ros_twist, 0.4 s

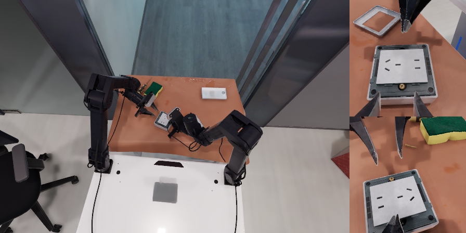R 262 6 77, 53 68 -51, 79 -62 -1, 0. L 308 101 66, -31 -80 -51, -93 36 -1, 30. Camera -177 -40 979, 46 3 -89, 9 -100 1

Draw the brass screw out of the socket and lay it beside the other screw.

right_twist: {linear: {x: 0.002, y: 0.002, z: 0.002}, angular: {x: 0.01, y: -0.01, z: 0.00}}
right_gripper: {position: 0.000}
left_twist: {linear: {x: 0.000, y: -0.004, z: -0.001}, angular: {x: 0.00, y: 0.00, z: 0.00}}
left_gripper: {position: 0.030}
